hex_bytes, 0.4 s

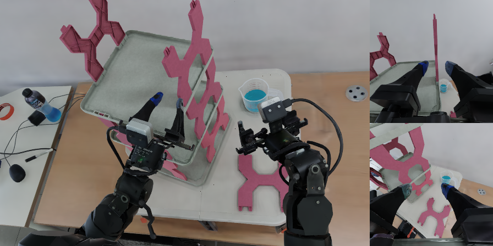R 2 691 377, -41 40 82, 91 14 39, 65. L -163 548 368, 41 -22 89, 91 9 -40, 39. Camera 993, -20 86 48, 97 23 0

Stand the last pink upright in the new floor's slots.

5B59318A769B6EC8874B785F8597857FE973993764
